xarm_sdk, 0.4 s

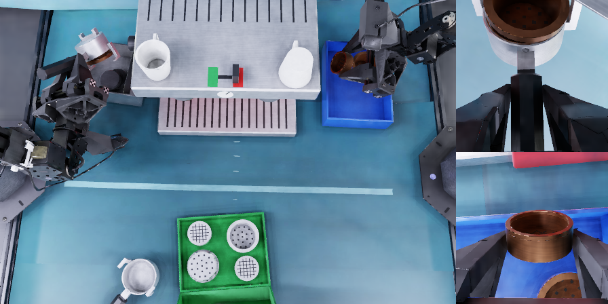R 208 -215 83, 12 60 -79, 99 -11 7, 43. L 185 293 122, 100 0 -6, -3 87 -50, 20. Camera -173 -2 801, 27 1 -96, 2 -100 -1
right.set_servo_cartesian([208.4, -214.9, 83.4, 175.0, -37.4, 86.6])
right.set_gripper_position(539)
left.set_servo_cartesian([184.8, 293.3, 121.9, -97.0, 59.7, -95.8])
left.set_gripper_position(257)

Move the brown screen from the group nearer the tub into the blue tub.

right.set_servo_cartesian([226.0, -220.8, 34.2, 180.2, -37.0, 87.9])
right.set_gripper_position(0)
left.set_gripper_position(0)
